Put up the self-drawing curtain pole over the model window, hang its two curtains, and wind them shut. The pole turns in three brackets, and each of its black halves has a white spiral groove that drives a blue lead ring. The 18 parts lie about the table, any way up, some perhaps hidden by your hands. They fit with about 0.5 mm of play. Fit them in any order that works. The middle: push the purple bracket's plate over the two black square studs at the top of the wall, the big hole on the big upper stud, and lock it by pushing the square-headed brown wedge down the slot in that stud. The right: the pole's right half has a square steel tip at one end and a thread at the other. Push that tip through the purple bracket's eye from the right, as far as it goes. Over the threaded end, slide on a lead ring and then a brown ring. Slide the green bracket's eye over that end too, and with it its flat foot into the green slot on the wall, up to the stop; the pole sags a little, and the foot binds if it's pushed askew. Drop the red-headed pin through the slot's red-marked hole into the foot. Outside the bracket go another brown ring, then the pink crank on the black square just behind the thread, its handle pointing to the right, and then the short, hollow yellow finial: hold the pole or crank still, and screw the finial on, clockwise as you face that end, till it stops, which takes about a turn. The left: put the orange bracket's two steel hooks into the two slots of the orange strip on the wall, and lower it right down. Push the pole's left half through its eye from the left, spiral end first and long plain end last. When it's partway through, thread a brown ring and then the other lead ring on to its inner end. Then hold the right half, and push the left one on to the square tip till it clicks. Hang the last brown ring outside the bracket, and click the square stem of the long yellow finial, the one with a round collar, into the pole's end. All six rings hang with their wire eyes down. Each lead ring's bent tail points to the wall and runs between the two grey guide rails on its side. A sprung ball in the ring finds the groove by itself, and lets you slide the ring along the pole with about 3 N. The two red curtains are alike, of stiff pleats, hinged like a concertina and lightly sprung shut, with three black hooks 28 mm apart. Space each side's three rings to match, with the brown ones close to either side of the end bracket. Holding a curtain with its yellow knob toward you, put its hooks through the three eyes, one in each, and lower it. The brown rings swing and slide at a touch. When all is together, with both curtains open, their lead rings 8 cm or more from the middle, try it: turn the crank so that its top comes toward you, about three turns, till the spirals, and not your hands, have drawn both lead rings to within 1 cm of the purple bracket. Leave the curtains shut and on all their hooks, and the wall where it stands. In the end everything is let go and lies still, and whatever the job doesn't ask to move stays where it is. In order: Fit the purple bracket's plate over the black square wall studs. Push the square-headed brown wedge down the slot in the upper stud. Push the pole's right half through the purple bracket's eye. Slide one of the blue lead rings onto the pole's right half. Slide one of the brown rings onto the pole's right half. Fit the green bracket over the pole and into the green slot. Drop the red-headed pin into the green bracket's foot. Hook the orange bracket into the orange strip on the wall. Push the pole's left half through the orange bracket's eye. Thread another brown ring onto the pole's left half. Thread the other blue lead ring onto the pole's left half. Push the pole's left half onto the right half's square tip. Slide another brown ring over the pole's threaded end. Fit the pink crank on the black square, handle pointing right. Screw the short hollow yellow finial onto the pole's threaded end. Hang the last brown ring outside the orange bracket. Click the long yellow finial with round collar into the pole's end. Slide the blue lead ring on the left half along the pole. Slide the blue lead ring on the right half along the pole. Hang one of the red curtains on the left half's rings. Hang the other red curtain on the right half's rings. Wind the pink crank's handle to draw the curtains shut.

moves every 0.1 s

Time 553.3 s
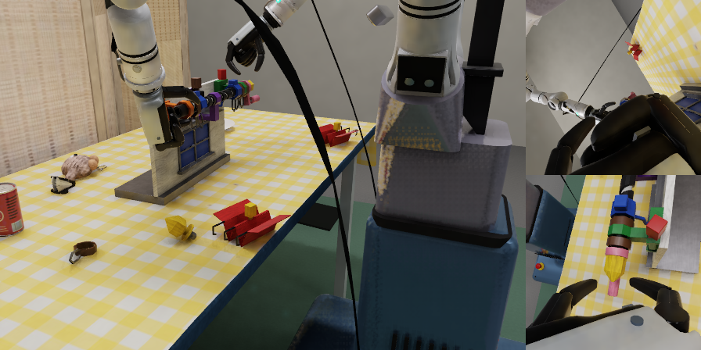C521 R491535543508581442405524521037e574437558 L467543460561509579455585526037e492451414

L486506495497498505500
L486506495497498505500
L486506495498497505500
L485506495498498505500
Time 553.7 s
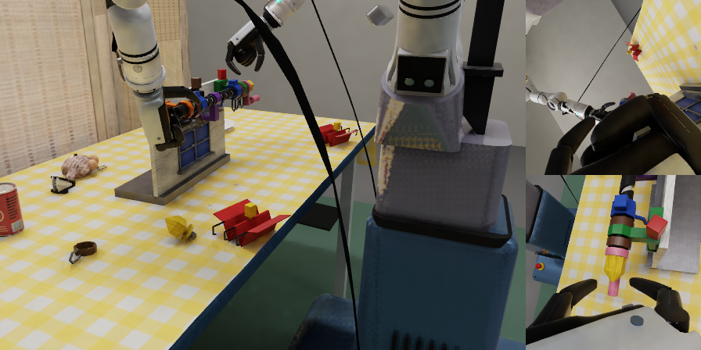C521 R491535543508581442405524521037e574437558 L467543461561509579454585526038e492450414

L485505495498498505500
L485506495497498505500
L486506495497497505500
L486506495497497505500
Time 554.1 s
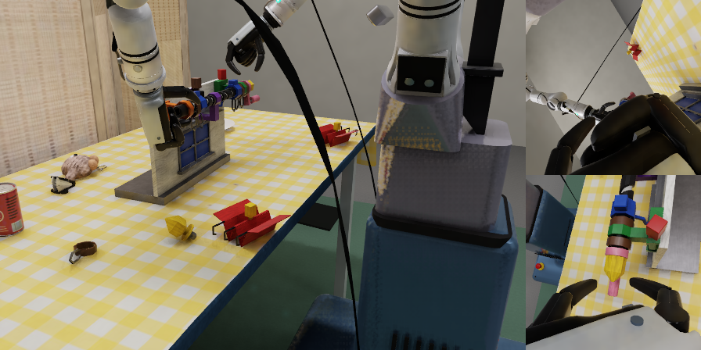C521 R491535543508581442405524521037e574437558 L467543461561509579454585525038e492450414

L482505490498498504500
L478504485498498504500
L477505482497498505500
L480506483497498505500
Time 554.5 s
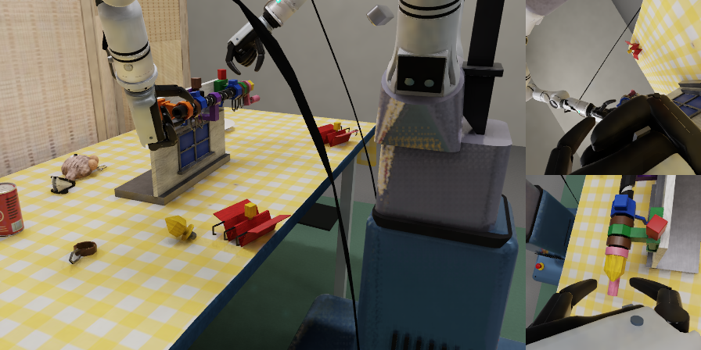C521 R491535543508581442405524521037e574437558 L464542458561508579454585526038e491452413

L481506485497498505500
L482506486497498504500e498507504
L482506487497498504500e498508506
L483507489497498505500
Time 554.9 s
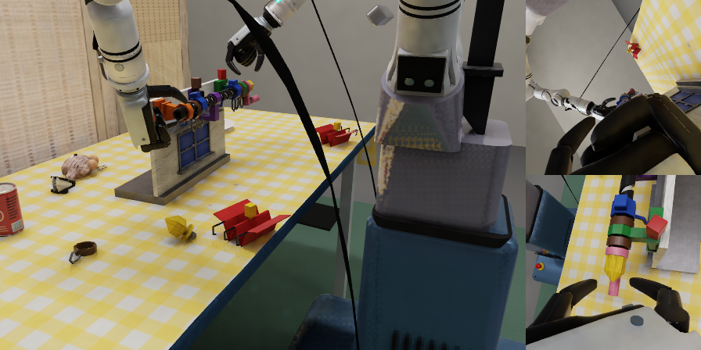C521 R491535543508581442405524521037e574437558 L462541454561509579454585526038e491454413

L483506489497498505500
L483506488497498504500
L485507490497498504500
L487508492497499504500
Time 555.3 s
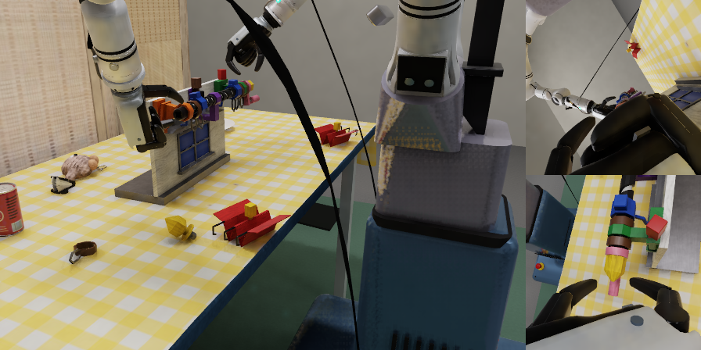C521 R491535543508581442405524521037e574437558 L461541453560508579454585526038e490455412

L488507493497499505500
L487507493497498505500
L486507494497498505500
L486506495497498505500
